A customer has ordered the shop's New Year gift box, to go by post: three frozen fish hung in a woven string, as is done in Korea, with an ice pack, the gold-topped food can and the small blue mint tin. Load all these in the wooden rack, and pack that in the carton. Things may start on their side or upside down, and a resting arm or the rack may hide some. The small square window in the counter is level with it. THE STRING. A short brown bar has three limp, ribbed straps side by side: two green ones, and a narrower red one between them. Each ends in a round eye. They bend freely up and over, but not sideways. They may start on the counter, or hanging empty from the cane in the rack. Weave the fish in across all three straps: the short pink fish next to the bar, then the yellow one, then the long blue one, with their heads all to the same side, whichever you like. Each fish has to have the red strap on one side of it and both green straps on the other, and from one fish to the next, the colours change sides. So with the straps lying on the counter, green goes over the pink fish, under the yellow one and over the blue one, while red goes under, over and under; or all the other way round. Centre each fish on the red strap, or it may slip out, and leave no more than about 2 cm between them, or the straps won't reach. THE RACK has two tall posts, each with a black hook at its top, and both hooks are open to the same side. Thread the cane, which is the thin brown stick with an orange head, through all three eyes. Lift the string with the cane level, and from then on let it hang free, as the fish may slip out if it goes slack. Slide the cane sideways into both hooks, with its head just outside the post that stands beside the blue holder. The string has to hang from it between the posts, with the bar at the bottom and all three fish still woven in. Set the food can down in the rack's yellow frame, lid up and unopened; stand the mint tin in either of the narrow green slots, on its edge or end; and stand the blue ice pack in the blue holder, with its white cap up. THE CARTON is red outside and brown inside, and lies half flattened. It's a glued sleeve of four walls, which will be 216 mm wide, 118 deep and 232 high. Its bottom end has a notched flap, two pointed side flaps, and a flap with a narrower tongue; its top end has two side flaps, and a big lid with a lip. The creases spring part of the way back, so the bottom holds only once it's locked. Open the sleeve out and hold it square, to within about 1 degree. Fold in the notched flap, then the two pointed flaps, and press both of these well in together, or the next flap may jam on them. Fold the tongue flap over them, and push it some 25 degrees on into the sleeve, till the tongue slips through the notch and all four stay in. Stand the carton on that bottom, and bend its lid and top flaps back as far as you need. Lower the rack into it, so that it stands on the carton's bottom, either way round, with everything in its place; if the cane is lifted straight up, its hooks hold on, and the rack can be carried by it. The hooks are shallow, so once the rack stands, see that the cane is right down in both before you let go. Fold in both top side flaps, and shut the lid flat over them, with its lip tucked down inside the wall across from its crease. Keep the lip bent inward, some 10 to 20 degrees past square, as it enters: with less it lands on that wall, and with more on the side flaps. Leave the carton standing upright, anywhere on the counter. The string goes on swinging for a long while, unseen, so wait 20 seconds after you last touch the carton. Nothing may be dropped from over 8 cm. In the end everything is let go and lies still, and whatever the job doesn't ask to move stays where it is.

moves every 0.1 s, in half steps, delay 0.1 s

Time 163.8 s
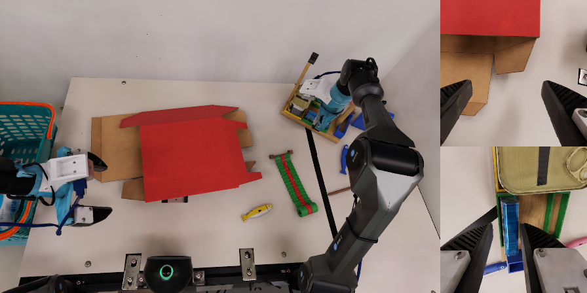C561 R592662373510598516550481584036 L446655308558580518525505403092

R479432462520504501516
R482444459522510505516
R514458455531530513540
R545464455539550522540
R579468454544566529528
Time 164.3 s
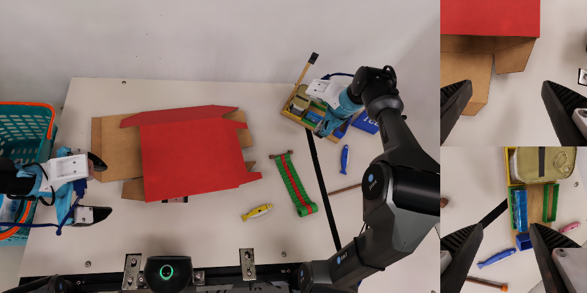C561 R591651364508595529558472577073 L446655308558580518525505403092

R595470457544572531509
R598470472546572533500
R598470485546570533500
R600468508546568533500
R601466522546566533500
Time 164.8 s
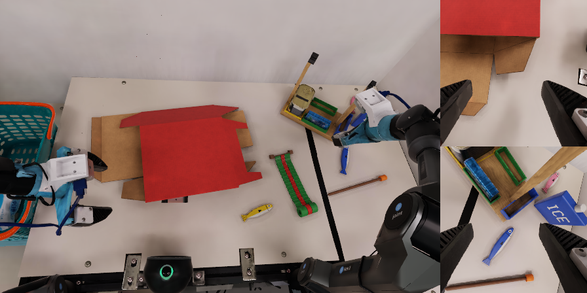C561 R611647357508585552592473530091 L446655308558580518525505403092

R603468541547562531500
R606478554546562533500
R589486558537550528500
R575486557531538523500
R549490541520524514500
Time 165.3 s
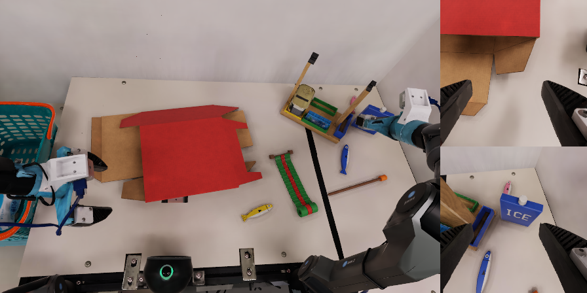C561 R630644365516570569598493484091 L446655308558580518525505403092

R534494525511514509500
R518494512505508504500
R512492507
R507492504
R507492504
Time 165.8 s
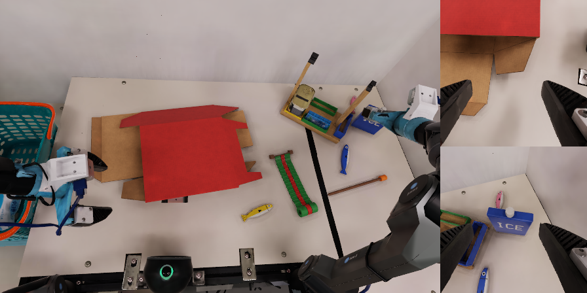C561 R634644369518568571597500476091 L446655308558580518525505403092

R506494502
R506494502
R506494502
R506494502
R506494502
R506494502
R506494502
R504496501
hold
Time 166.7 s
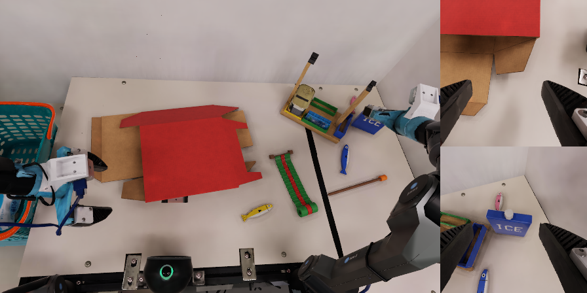C561 R635643369519567572597500475091 L446655308558580518525505403092

hold
hold
R508512509501502498500
R515524520503506500500
R511534522503502500500
R502536523500498500500
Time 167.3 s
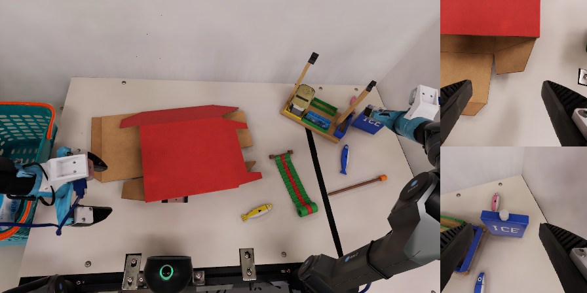C561 R637646370521567571596500473091 L446655308558580518525505403092

R494522516
R491510511
R492498509
R494496508
R492496506
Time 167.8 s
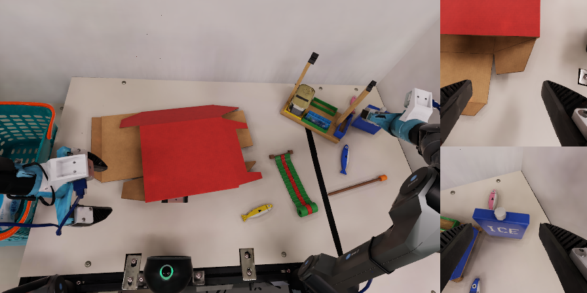C561 R638650372520567571596500473091 L446655308558580518525505403092

R492498506
R492498506
R492498506
R492498506
R492498506
R493498505
R496498502
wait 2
R502504507
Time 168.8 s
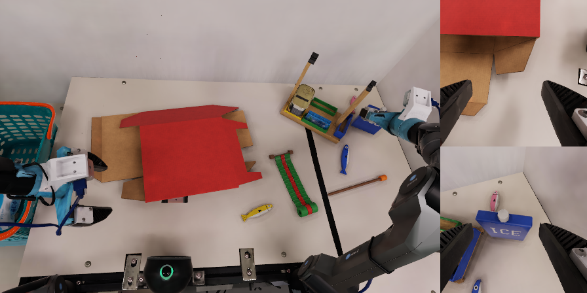C561 R637650373520567572596500474091 L446655308558580518525505403092

R505508512501502498500
R508516522
R510522526
R506520524
R503516518500498500500
R502508510
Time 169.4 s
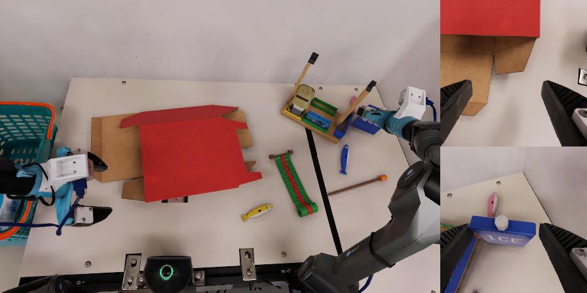C561 R638654377520567572596499473091 L446655308558580518525505403092

R501502506
hold
hold
hold
R500500500500500500460
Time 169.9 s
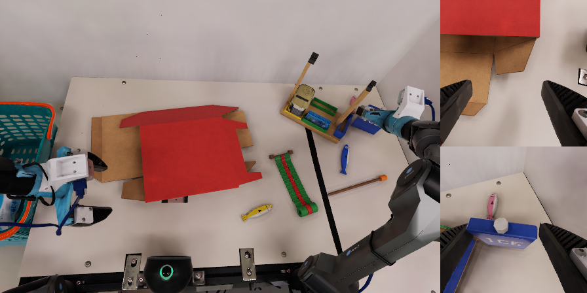C561 R639654378520567572596499474091 L446655308558580518525505403092

R500500500500500500460
R498500499499500502460
R500500500499500502460
R501500498500500500460
hold
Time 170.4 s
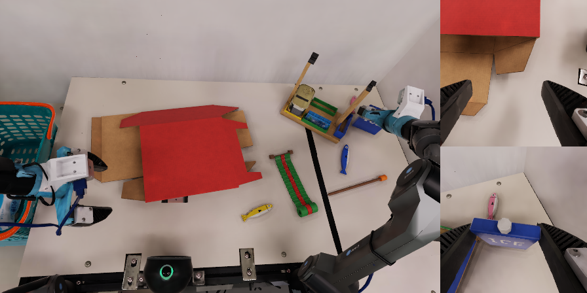C561 R639654378520567572596499473083 L446655308558580518525505403092

hold
hold
hold
R502492491497498497490
R507480485494496495490
R519464471495506491490
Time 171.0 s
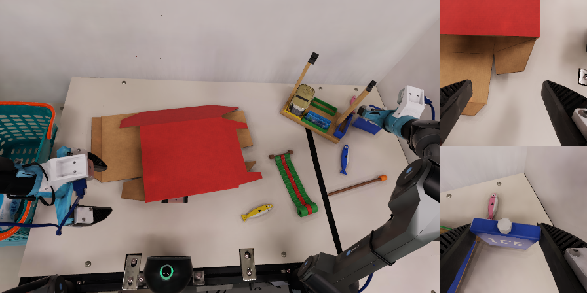C561 R639654378520567572597499474083 L446655308558580518525505403092

R536450457497516485490
R538446448508536494490
R533448444517552501490
R521466450513550506490
R510478459509540505490
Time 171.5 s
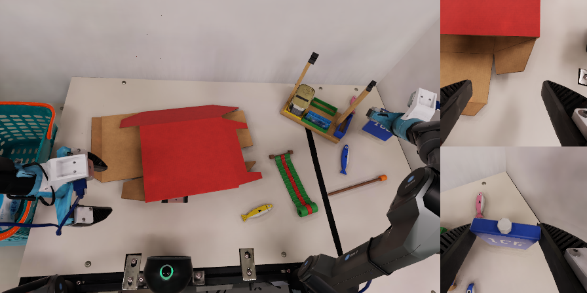C561 R643649369534567566590498457083 L446655308558580518525505403092

R501486470505528504490
R502488476503522500490
R505486481503522497490
R507482485504522495490
R509480486504522495490
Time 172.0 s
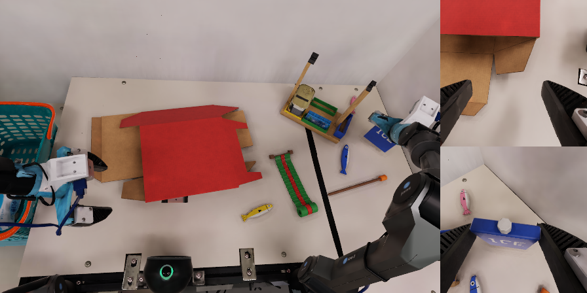C561 R643651362544569557579500439083 L446655308558580518525505403092

R510482485503522497490
R519482477496524489490
R527478470490526481490
R525476466496544483490
R522476467502558488490
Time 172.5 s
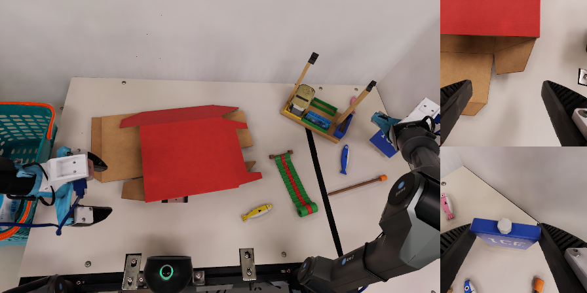C561 R645650358555569547569494428083 L446655308558580518525505403092

R515480473508568496490
R508486478511568499490
R502490478508566499490
R501492480507564498490
R501490486505562497490
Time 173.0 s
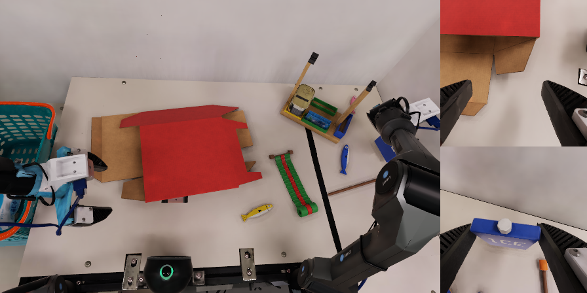C561 R646649353571567520531495405083 L446655308558580518525505403092

R501492493505558497490
R502490507508542496490
R505488519511526496490
R506486515508514496490
R506486505504508495490
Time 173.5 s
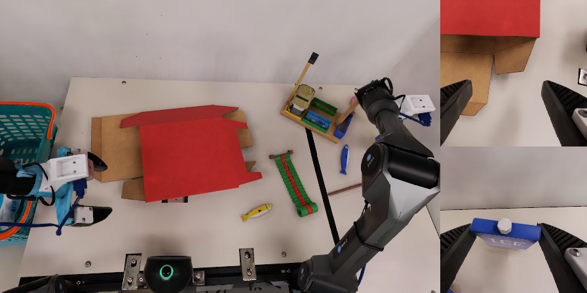C561 R645650356574567501502499400083 L446655308558580518525505403092

R505488497501504496490
R507488495501504496490
R507488495501504496490
R507488495501504496490
R507488495501504496490
R507488495501504496490
R507486495501504496490
R507488495
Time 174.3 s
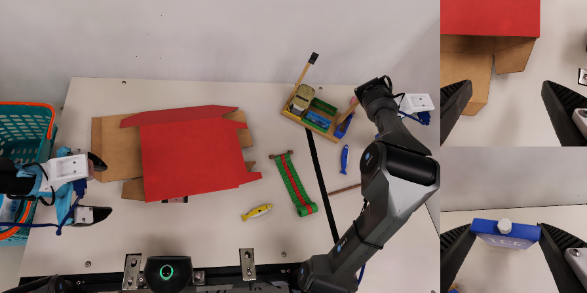C561 R645650356574568501501501400083 L446655308558580518525505403092

R505490497
R505492497
R504492498
R504492498
R505490497
R505490497
R505492497
R504492498
R504492498
R505492497
R506500499
R506508502499498494490
R506516499
R504522498498500496490
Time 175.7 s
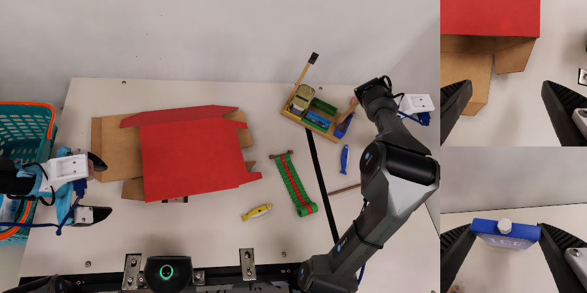C561 R645650356574567500499501400083 L446655308558580518525505403092

R503516500
R503508500
hold
hold
hold
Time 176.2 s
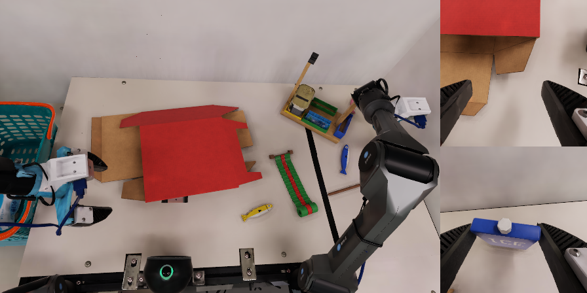C561 R645653356574567499498501400083 L446655308558580518525505403092

hold
hold
hold
hold
hold
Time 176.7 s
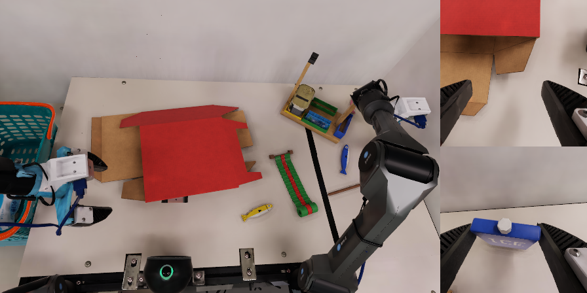C561 R646653356575566500499501400083 L446655308558580518525505403092

hold
R500506500
R500512500
R500510500
R500508500
R500504500
hold
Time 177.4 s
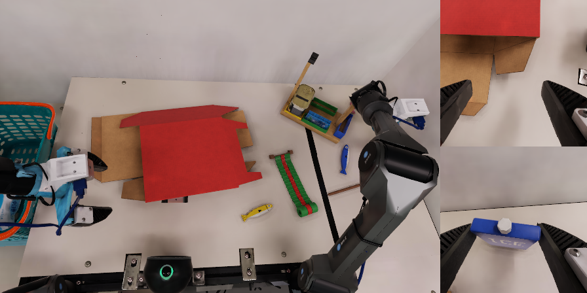C561 R646654356575566500499501400083 L446655308558580518525505403092

hold
R500502500500500500514
R500502500500500500510
R500502500500500500508
hold
R497504500
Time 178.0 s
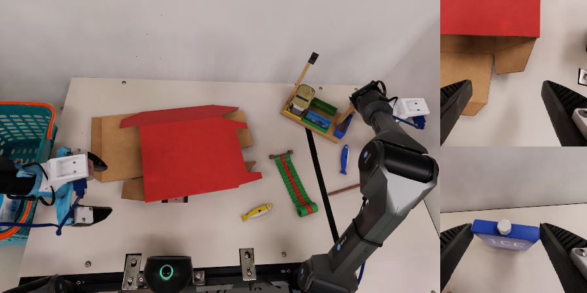C561 R646654356576565500500501400091 L446655308558580518525505403092

R498504499
R498504499
R498504499
R498504499
R498504499
R498504499
R498504499
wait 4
R488490493497504503500
R477480484496506502500
R455458489499504504500
R437436497503500505500
R427440491497482513481
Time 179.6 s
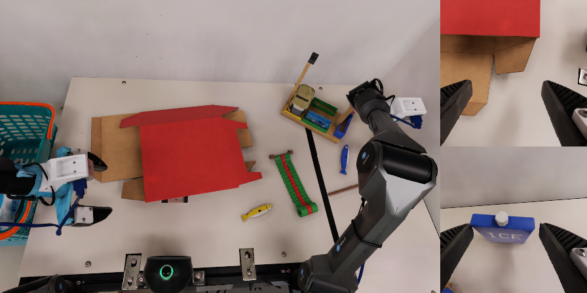C561 R641652355574567499498500400091 L446655308558580518525505403092

R422454482488466521481
R405474452474440531482
R386488431468422536492
R371494424467404537500
R368498422471398535500
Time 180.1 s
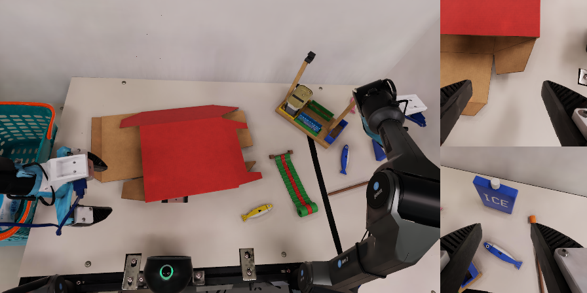C561 R626645347562578507523490403067 L446655308558580518525505403092

R377506419476398529500
R383512422481400526500
R394518428488404521500
R401522431493406521500
R407530436499410517500
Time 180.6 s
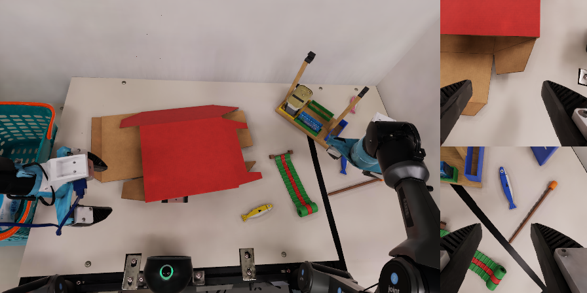C561 R600646329530592524582488445067 L446655308558580518525505403092

R413534439502414517500
R421538445507420514500
R430538450510426510500
R442536457512434507500
R452534463515440504500
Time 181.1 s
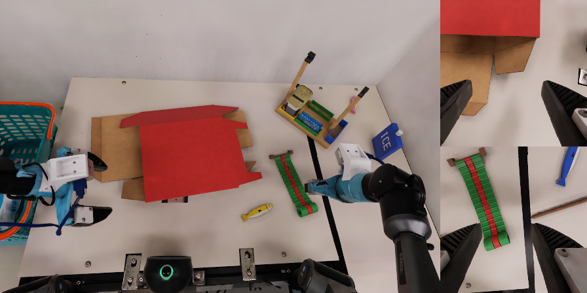C561 R581656313498595531600501505067 L446655308558580518525505403092

R469524474511454499500
R484516482509466495500
R497506495507482495500
R500500503507492498500
R502494507506498499500
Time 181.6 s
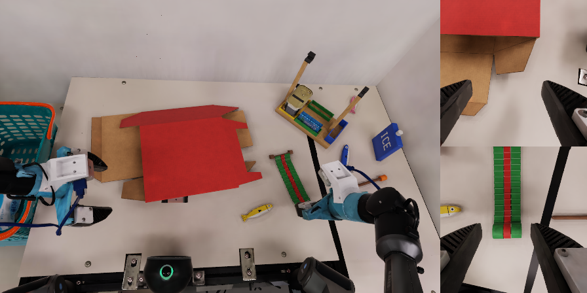C561 R576661307488594533595500532067 L446655308558580518525505403092

R502494507
R502494507
R501494508
R499494507
R499494507
R499494507
R501494508
R502494507
R501494506
R501496506
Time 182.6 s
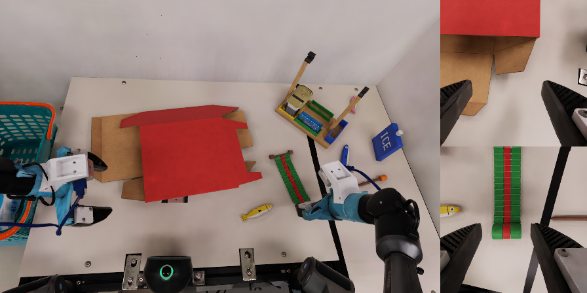C561 R576661307488593534595500533067 L446655308558580518525505403092

R501496506
R501496506
R501496506
R501496506
R501496506
R501496506
R502496504
R500496503
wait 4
R507508514505502497500
R515520526509506495500
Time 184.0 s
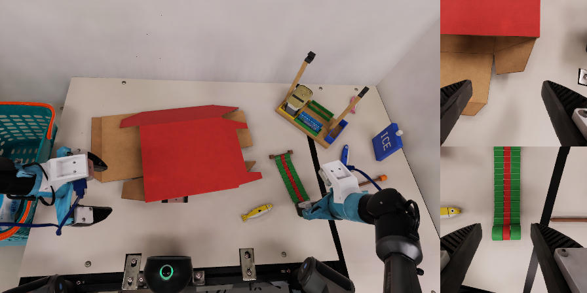C561 R576661308489593535595499532067 L446655308558580518525505403092

R511544525508506496500
R503562515504504498500
R487564497495500503500
R480556483489496507500
R483534483491494505500
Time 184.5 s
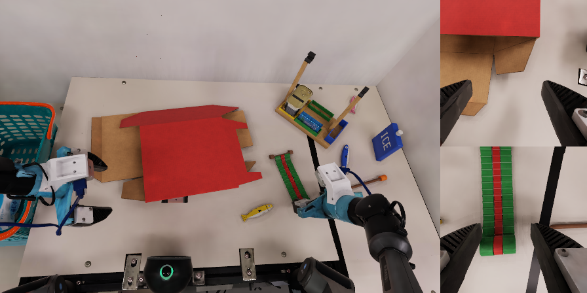C561 R577669311491591539596497529067 L446655308558580518525505403092

R489520488493496502500
R492510494
R495508496
R498510493
R498510493
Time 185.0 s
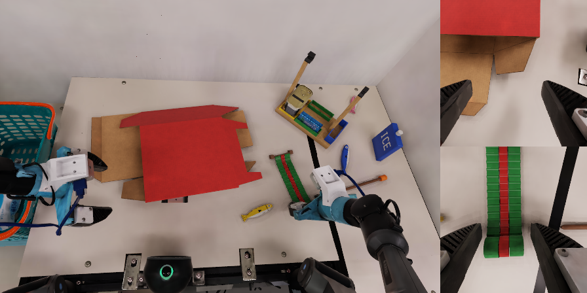C561 R575672310490592537595498531067 L446655308558580518525505403092

R498510493
R498510493
R496510492
R496508492
R498508493
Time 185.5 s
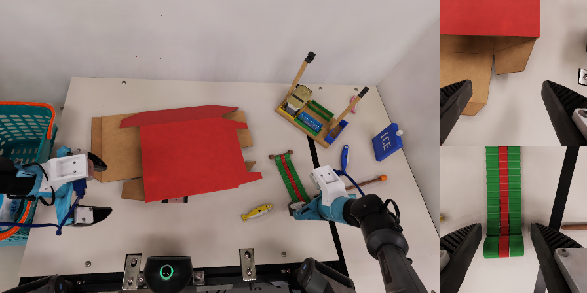C561 R575672310489592537595499531067 L446655308558580518525505403092

R499506494
R499506494
R499506494
R499506494
R499506494
R499504494
R498504496
R498502496
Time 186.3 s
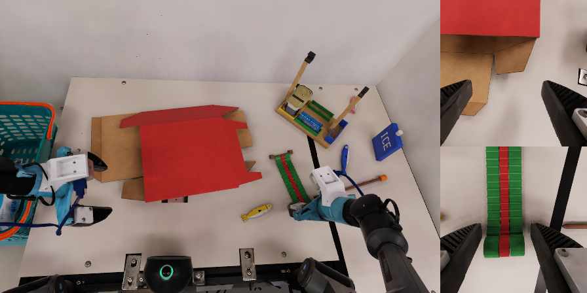C561 R575672309489593536595499531067 L446655308558580518525505403092

hold
hold
R498500499499500502473
R498500499499500502473
R498500499499500502485
R498500499499500502491
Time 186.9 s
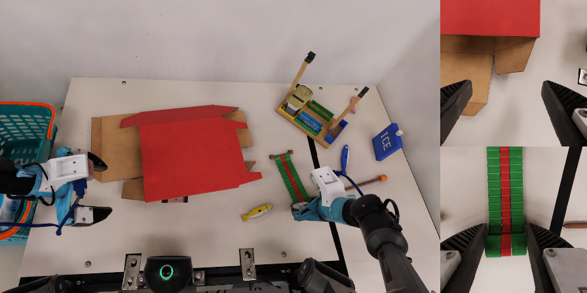C561 R575673309489593536595499531050 L446655308558580518525505403092

R498500499499498502491
R498500499499498502491
hold
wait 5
R494488492496496502490
R487478481490492502490
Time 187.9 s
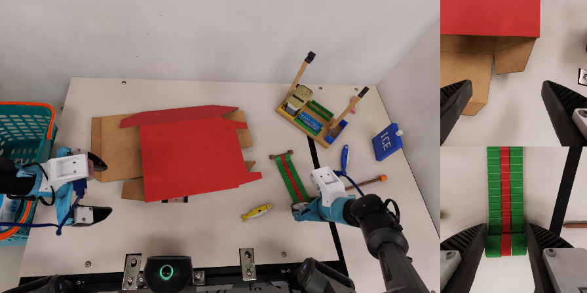C561 R575672309489593535595499531050 L446655308558580518525505403092

R486448491487494500490
R491418505490498497490
R492398538497502495490
R490394559502506494490
R485400578504506495490
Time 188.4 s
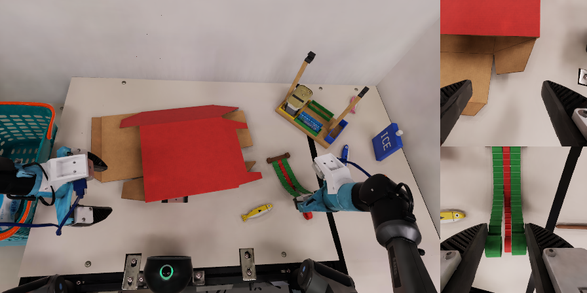C561 R572659311487595529594502535050 L446655308558580518525505403092

R482410591504508495490
R478424601503508497490
R473434608504506498490
R470450615504506498490
R467462618504504498490
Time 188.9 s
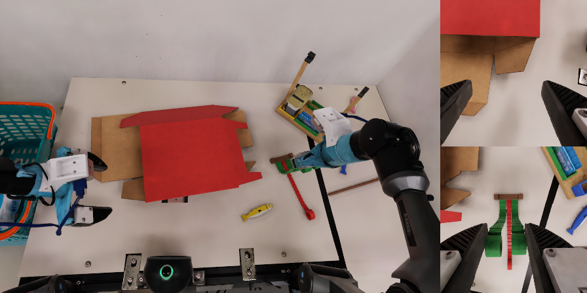C561 R567643332489595530595500532050 L446655308558580518525505403092

R466484620
R466502620501504496490
R467526615
R468542614
R473562602
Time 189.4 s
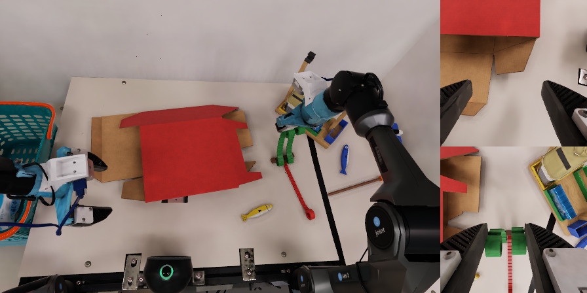C561 R560644355491596528595500531050 L446655308558580518525505403092

R473574595504502498490
R480576574503502497490
R486572558
R488562539503500497490
R490554531503500497490
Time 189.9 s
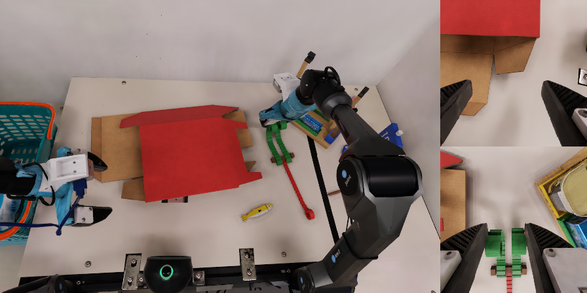C561 R556663369492597524595501530050 L446655308558580518525505403092

R493540521501500498490
R495530512500500497490
R496514507
R496502507
R497492510506500499490
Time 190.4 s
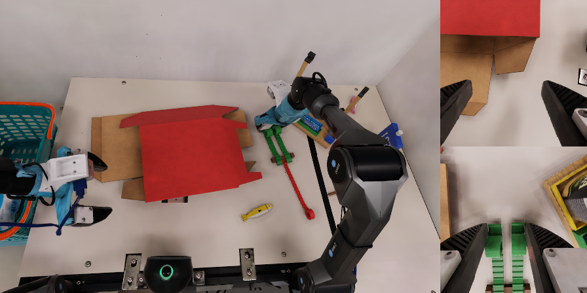C561 R555672370493598520595501531050 L446655308558580518525505403092

R497492510506500499490
R497492510506500499490
R495492509506500499490
R495492509506500499490
R495492509
R495492509
R496494507
R496492507
R496492507
R496492507
R496492507
R496492507
R496494507
R498494506
R499494504
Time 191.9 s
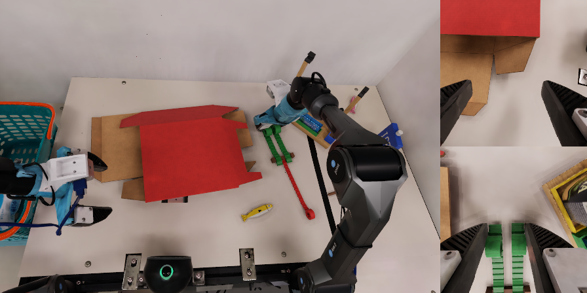C561 R555672371493597522595500531050 L446655308558580518525505403092

R499496502
R499496502
R499496502
R500496500
R500496500
R500496500
R499496502
R500496500
R500496500
R500496500501502498514
R500496500501502498513
R500496500500500500509
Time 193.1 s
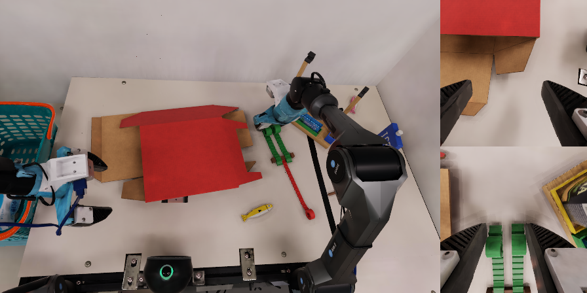C561 R555672371493597522595500531057 L446655308558580518525505403092

R502496501
R502496501
R500496500
hold
hold
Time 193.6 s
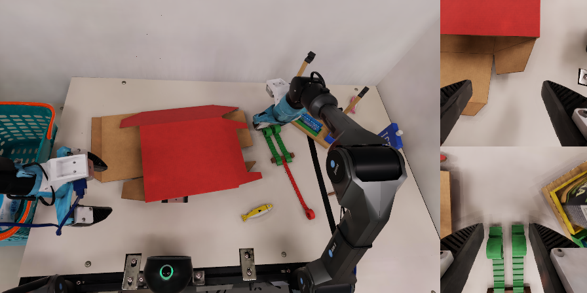C561 R554671372493597523595499530061 L446655308558580518525505403092

hold
hold
hold
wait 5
R500486490497500500500
R502474478493500499500
